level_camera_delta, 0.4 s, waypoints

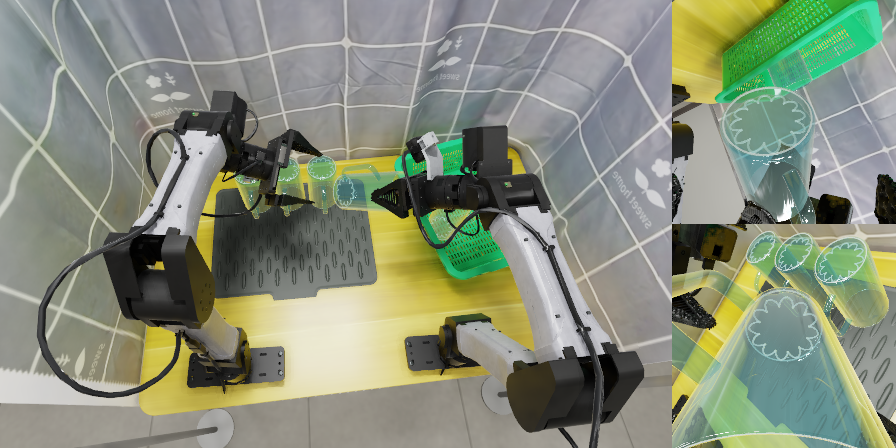R 98 576 358, -77 55 33, 62 55 56, 74. L -47 586 400, 86 51 5, 19 -40 90, 94. Camera 839, 0 89 45, 100 0 0

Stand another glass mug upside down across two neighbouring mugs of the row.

R494491499506496505487 L507492488489502493501
